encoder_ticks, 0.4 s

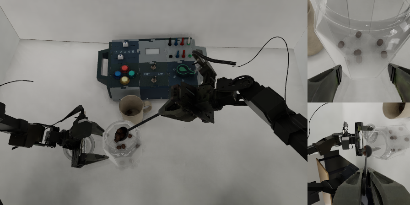R joints 19 -7 34 61 57 -14, 282 -29 280, 4 80 -60, 4 -60 -80, 2. L joints 5 26 50 -80 56 161, 270 148 56, 6 -80 -59, -100 -9 3, 66. Camera -4 -13 869, 47 1 -88, 3 -100 0
2270,1964,2429,2741,2693,1885,2,2099,2340,2616,1138,2679,3882,66

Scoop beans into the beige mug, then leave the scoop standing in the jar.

2241,1977,2457,2801,2703,1805,0,2099,2340,2616,1138,2679,3882,66
